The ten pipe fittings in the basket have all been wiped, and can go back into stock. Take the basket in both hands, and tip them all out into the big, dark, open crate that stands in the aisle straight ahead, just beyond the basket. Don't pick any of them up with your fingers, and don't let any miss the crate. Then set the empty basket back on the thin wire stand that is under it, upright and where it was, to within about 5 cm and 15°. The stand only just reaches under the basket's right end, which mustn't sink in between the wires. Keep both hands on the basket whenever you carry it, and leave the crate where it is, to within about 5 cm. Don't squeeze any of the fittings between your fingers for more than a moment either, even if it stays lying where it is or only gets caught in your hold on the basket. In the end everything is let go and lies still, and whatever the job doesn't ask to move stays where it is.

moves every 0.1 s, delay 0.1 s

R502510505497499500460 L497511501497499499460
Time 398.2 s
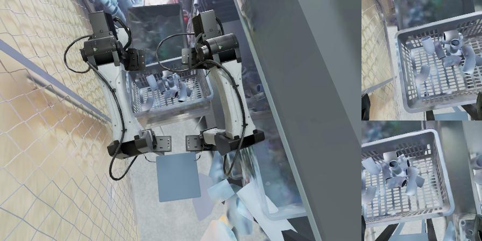C576 R522648342498589545600501503098 L455648341499589546600500502098

R505520510494499499460 L494523502494499498460
R508537519489497498469 L488542503489498496470
R510549526486496498490 L484554505486497494490
R511560533483494498494 L481566508484497492494
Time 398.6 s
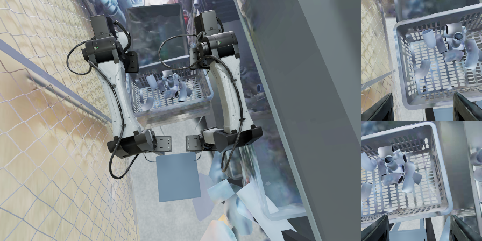C576 R525658345500593536600499502050 L452659341501593536600497505050

R511565536482492498500 L480573509483497491500
R512569539480491498500 L479578510482497491500
R513572540480490498500 L478581511482498491500
R514572539480491498500 L478580511482498491500
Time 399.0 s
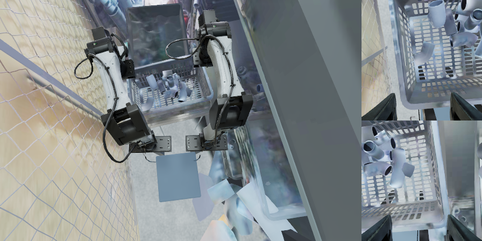C576 R530681356502599511600498507050 L445685342508599513599490512050

R514567539481491499500 L478579510483497490500
R513556538484491499500 L480571508484497491500
R513551533485492499500 L482565506485497492500
R511540523487493499500 L487551503488498493500
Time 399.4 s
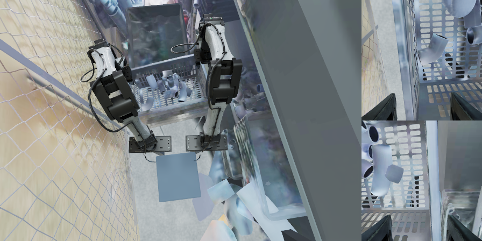C576 R534701368503600494599498513050 L439708345516599496597485518050

R510532513487494499500 L488538504491498495500
R507517501489496499500 L491518503495499497500
R505506495492497499500 L495506502497500499500
R504499490494498499500 L498499499
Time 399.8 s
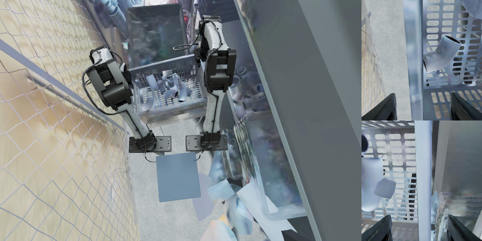C576 R536712376503599486598500518050 L435721347521597487596482522050

R503497490495499499500 L500498497
R503498492495499499500 L500498495
R503498492495499499500 L500499495497500499500
R503498493496499499500 L501499495497500498500
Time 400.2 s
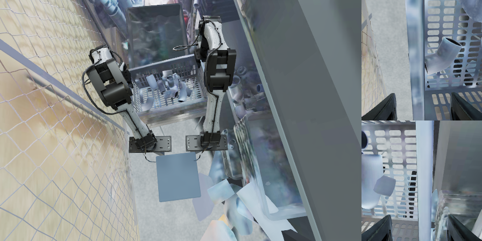C576 R536711375503599484598500519050 L435721347520597488596483522050

R503501495497500499500 L501500494497500498500
R502503496 L502500494497500498500
R502503498 L501500495
R501503499 L501500498
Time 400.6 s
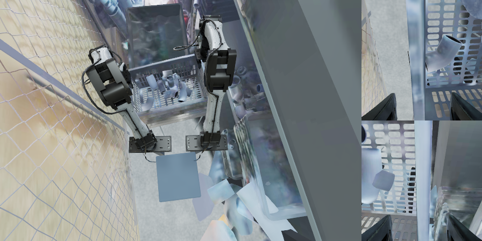C576 R537711373504598482598500519050 L435721346521597486596482522050

hold
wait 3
R500508499498500500500 L501507499
R501516497496500499500 L502515498499500500500
R503527495493500499500 L504527496498501500500
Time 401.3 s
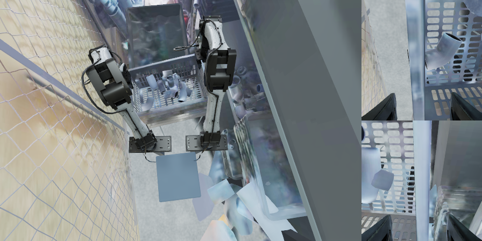C576 R537712373504598481598500519050 L435721346522596485596482522050

R504534494492500498500 L505536494497501499500
R505532495492500498500 L505537494497501500500
R504528496494500498500 L504532497498501500500
R503516498497500499500 L502520500
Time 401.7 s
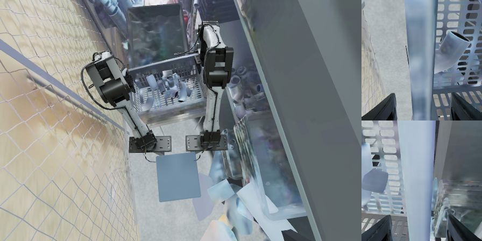C576 R538722371505595471598500519050 L436730343524595480595481523050

R502506502 L501511502
R501501502 L501506501
R500500502 L502504500
R500500502 L502504499
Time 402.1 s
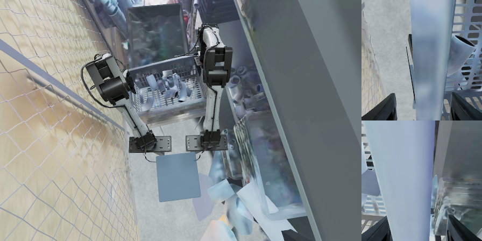C576 R539725370506595469598500519050 L436733344524595480596481523050

L503504498
L503503499
L502501500
hold
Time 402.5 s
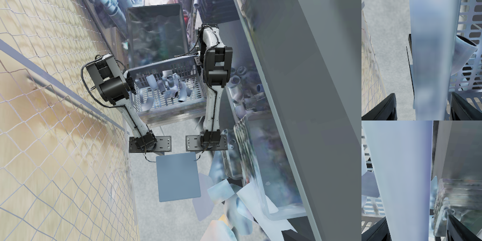C576 R539725371506595469598500519050 L436734343523595480596481522050

hold
hold
hold
hold
R500498501500500500460 L500499500500500500460
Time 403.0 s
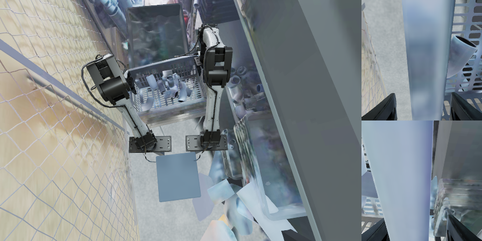C576 R539725370506595469598500519050 L437734344523595480596482522050

R500498501500500500460 L500499500500500500460
R500498501500500500469 L500499500500500500470
R501498501501499499490 L499500499500500501490
R501498501501499499490 L499500499500500501491
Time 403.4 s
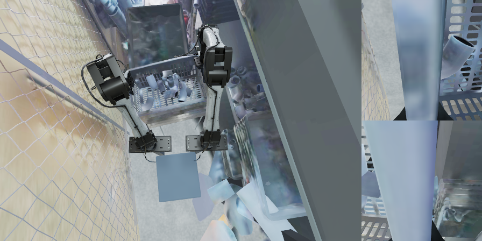C576 R538725370505595469598501518011 L437734344524595481596481522010

R501498501500500499490 L499500499500500501491
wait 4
R501492501501499500490 L499491499
R500485501502499501490 L498482499501500502491
R500474501503499503490 L498467500503500504491
R500464501504499505490 L497451500504500505491
R494458503508500510490 L491432503507500510491
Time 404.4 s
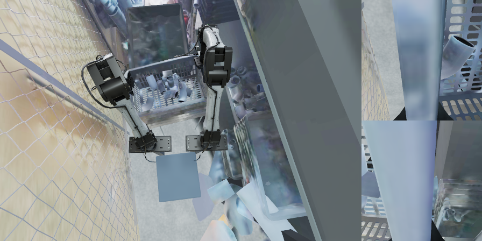C576 R538725370505595469598501519010 L437733343523596481596482523010

R489453505512500514490 L485418507511500514491
R485454506514501515490 L482416510513501516491
R482460507515502516490 L480420513514502516491
R487470505511502512490 L484442511511502512491
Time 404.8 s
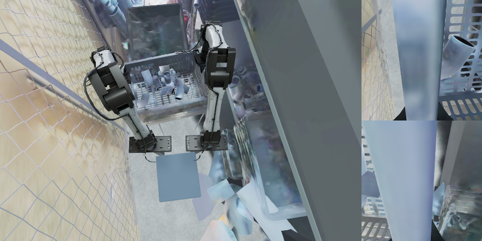C576 R535719372494597476597511520010 L434716343511599488597492523010

R492479503508502508490 L489461508507502508491
R496482502506501505490 L493474506505501505491
R498482502505501503490 L494477506504502504491
R498480504506501503490 L495477508505502503491
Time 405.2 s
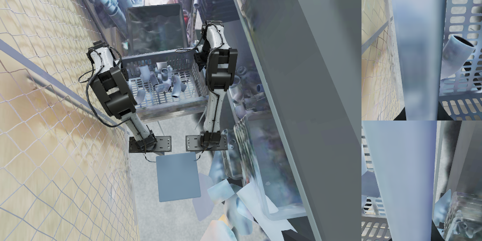C576 R533717372488597479597516520010 L432710343505599491597497522010

R498479505506501503490 L495477509506501503491
R498480505506501503490 L495478508505501503491
R499483504506501502490 L496482506505501502491
R500489503504500501490 L497489504503501501491
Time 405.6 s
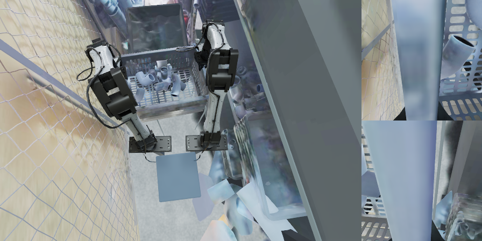C576 R533713372486597482596517520010 L431705345503600494598498521010

R500496501 L499497502
R500502501 L499503501
R500504501 L499504500
R500504501 L499504500
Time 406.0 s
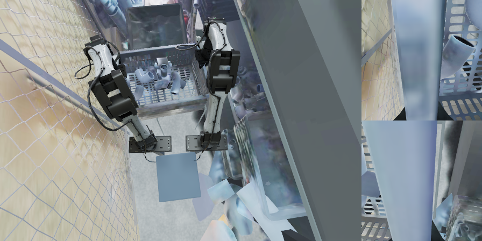C576 R533711372486598484597517520010 L431703346503600496598498520010

R500504501 L499504500
R500504501 L499504500
R500504501 L499504500
R500504501 L499504500
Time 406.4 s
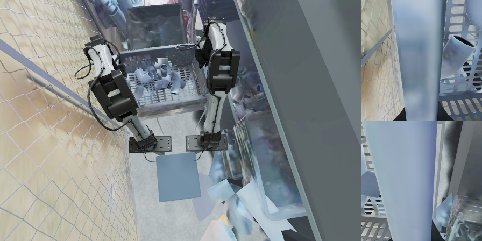C576 R533711372486598484597517520010 L431703346503600496598498520010

R499504501 L499504500
R499504501 L499504500
R500503501 L499503500
R499503501 L499503500
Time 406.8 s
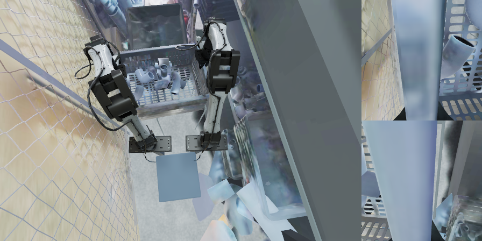C576 R533711372486598484597517519010 L431703346503600496598498520010

R499503501 L499502500
R500503501
R500503501
R500503501
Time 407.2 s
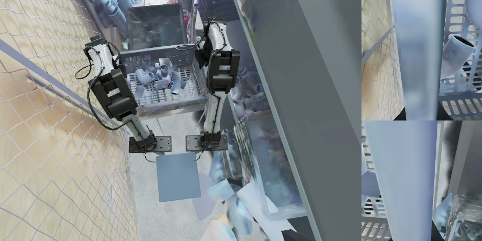C576 R533712372486598484597517519010 L431704346504600496598497520010

R499502501
R500502501
hold
hold
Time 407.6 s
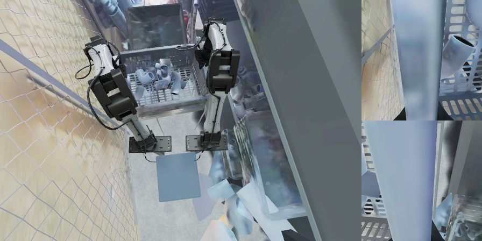C576 R533712372486598484597517519010 L431704346504600495598497520010

hold
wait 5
R497501502501500503490 L498491501501500504491
R494502504502500506490 L496483503502500506491
R486504508504500513490 L491464508504500513491
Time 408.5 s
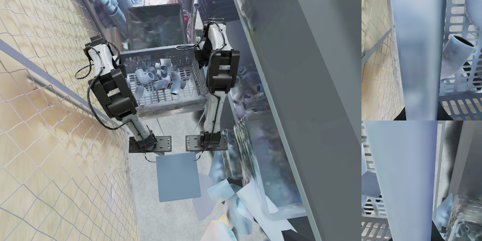C576 R533712372485598484596518519010 L431704346503600495598498520010

R479505511505501518490 L488446511506500519491
R469504517508501525490 L485427515509501525491
R462502521511502529490 L484414517512501529491
R455498525513504530490 L484409521514503531491
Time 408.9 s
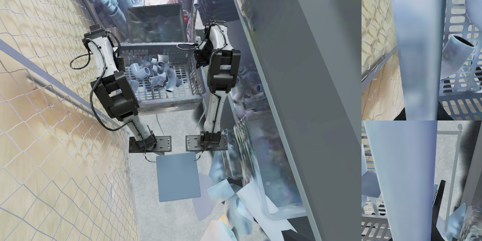C576 R528714375470595488593532518011 L428691351487599499598513517010

R452495528515505530490 L486409523515504531491
R456487533517507526490 L487418527517506527491
R460480538518509523490 L487425530519507523491
R467470545520510517490 L486436537521509518491
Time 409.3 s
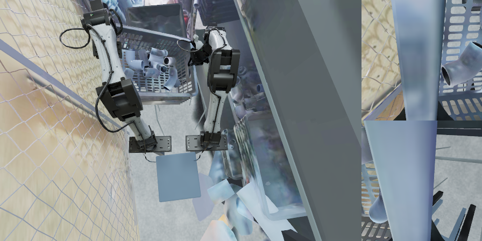C576 R516716380445584499582554517011 L425668358462592510592537515010

R472462550522512514490 L484441544522511515491
R475453562525515512490 L480443556525513514491
R477446572528518512490 L480442568528516513491
R480443580531519511490 L481444576530518512491
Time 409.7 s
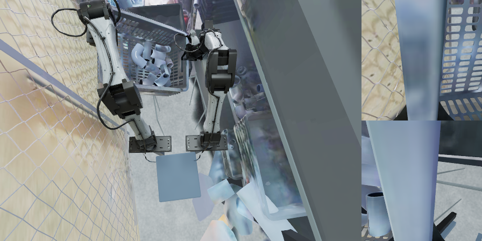C576 R507713389436576512577561518011 L422656367453585524588545512010

R483440586533520511490 L481444582533519512491
R486439589535521510490 L483447583535519511491
R487439592536521510490 L485447583537520511491
R488443594538521511490 L486450584538520511491
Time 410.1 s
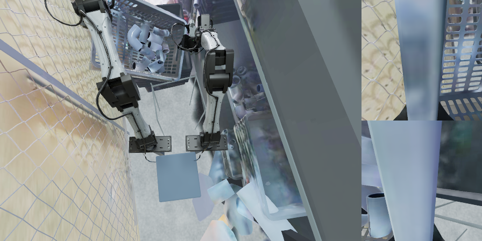C576 R503708406437569537577561517011 L417650387455576546588548507010

R489445596539521512490 L486450585540520512491
R490445596541522512490 L488450586541521512491
R492440596543523512490 L490447587544522512491
R495435594545524512490 L494443585546524512491
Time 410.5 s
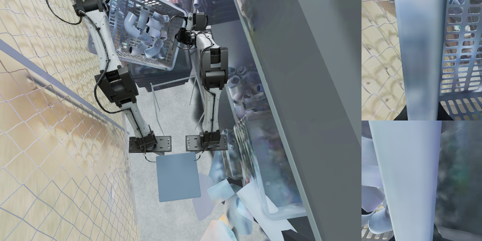C576 R499710421440560553577561517011 L413652403458567562586550505010

R499428592547525512490 L497437582548525512491
R503421583548525512490 L502429573549525512491
R506414575549525513490 L506421565550525512491
R510411563548524513490 L511416552549524512491
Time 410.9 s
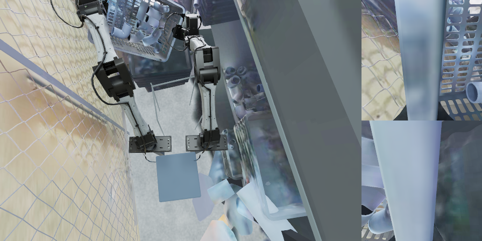C576 R496716437447549570578560517011 L408659421466554577586551502010

R511409555548523513490 L514413544549523512491
R513411548547523512490 L516415536548522512491
R514414543547522512490 L517416531548522512491
R515416537547522512490 L518418525547522511491
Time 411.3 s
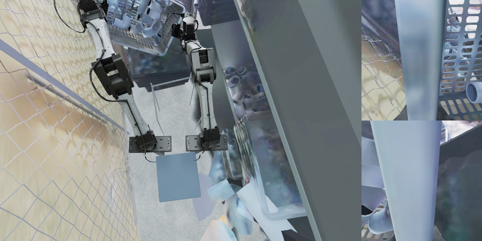C576 R495719446455536581579559518011 L407663431474541587585553501010

R516416531546522512490 L519417520547522511491
R517414525547522512490 L520415514547522511491
R519410521547522512490 L522411509548522511491
R521406518548522511490 L523408505549522511491
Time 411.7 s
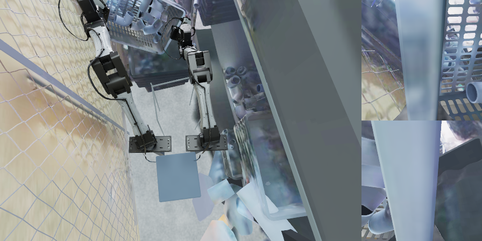C576 R495725450461526588580557518011 L406670435480531593585553500010

R522403514549522511490 L525406502550522510491
R524400512549522510490 L526405499551522509491
R525400509550522510490 L526406496551523509491
R525400505549521509490 L525407492552523509491
